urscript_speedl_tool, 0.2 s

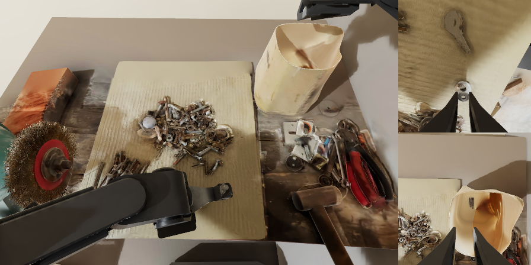R 194 242 344, -1 90 44, 100 0 3, 22. L -39 476 43, 1 100 1, 21 0 -98, 14. Camera 507, 1 91 42, 100 -1 0

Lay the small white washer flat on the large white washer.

speedl(in_tool([0.000, 0.000, 0.000, 0.00, 0.00, 0.00]), a=5) # right
rq_move(197) # right
speedl(in_tool([-0.003, -0.004, 0.027, 0.00, 0.00, 0.00]), a=5) # left
rq_move(229) # left
